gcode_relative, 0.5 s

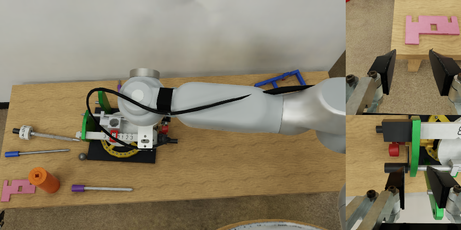R 492 79 367, 27 -2 -96, 10 99 0, 31. L 285 524 268, 77 -2 -64, -2 -100 0, 44. Camera 129 45 1214, 41 -3 -91, -6 -100 0

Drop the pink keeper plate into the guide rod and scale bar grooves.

T1 G91 G1 X4.5 Y-0.6 Z-17.9 A0.1 B0.1 C0.1 S30.3
T2 G91 G1 X0.0 Y0.0 Z0.0 A0.0 B0.0 C0.0 S42.8
